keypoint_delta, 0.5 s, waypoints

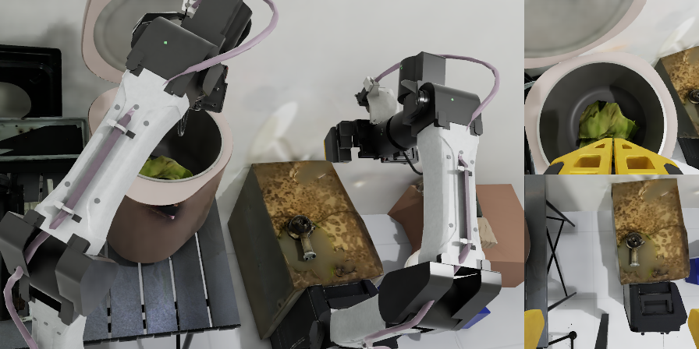R 344 595 604, -8 89 45, 98 -1 21, 94. L 27 516 590, 2 72 69, 100 1 -4, 0. Camera 895, 21 74 64, 96 -27 0

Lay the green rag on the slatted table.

R500500500496500499504499501 L492543526548522471454521476
